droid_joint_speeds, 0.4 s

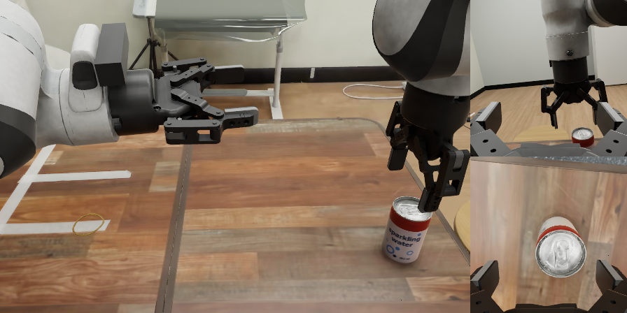R joints 12 -8 -9 -158 -1 151 44, 392 -224 120, 1 1 -100, -99 -10 -1, 85. L joints 4 3 -5 -153 -97 94 119, 405 3 258, 14 -99 0, -98 -14 -15, 85. Camera -35 18 465, 83 0 -56, -1 -100 -2

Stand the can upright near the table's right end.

[0.00, -0.01, 0.00, 0.00, 0.00, -0.01, 0.00, 0.00, 0.00, 0.00, 0.00, 0.00, 0.00, 0.00, 0.00, 0.00]
